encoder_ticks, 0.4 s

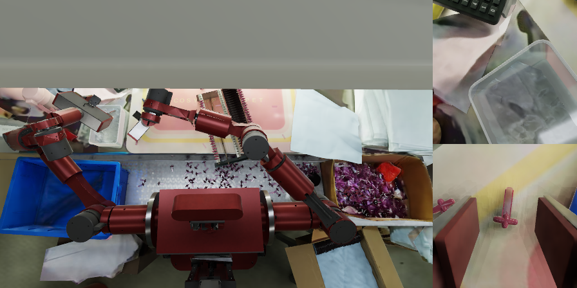R joints 29 134 -8 -30 114 69 24, 413 277 177, 29 37 -88, 79 -62 1, 36. L joints -18 51 -41 -121 -93 121 -40, 448 414 279, 58 -2 -81, -50 -80 -34, 92. Torso joints 386. Base. Camera 65 -20 1036, 28 -1 -96, -2 -100 0
2384,3569,1962,1706,3342,2833,2315,36,1849,2624,1586,672,994,3420,1589,92,386,0,0,2048

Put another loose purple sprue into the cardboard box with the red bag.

2367,3580,1954,1721,3336,2827,2310,28,1849,2624,1586,672,994,3420,1589,92,386,0,0,2048
